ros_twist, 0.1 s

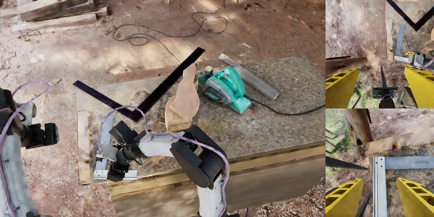R 277 82 60, 12 59 -80, 98 -21 -1, 66. L 279 272 298, 45 -2 -89, 0 -100 3, 94. Camera -249 -9 1003, 62 -12 -77, -20 -98 0

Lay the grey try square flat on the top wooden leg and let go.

right_twist: {linear: {x: -0.007, y: 0.005, z: -0.055}, angular: {x: 0.00, y: 0.00, z: 0.00}}
right_gripper: {position: 0.066}
left_twist: {linear: {x: 0.000, y: 0.000, z: 0.000}, angular: {x: 0.00, y: 0.00, z: 0.00}}
left_gripper: {position: 0.094}
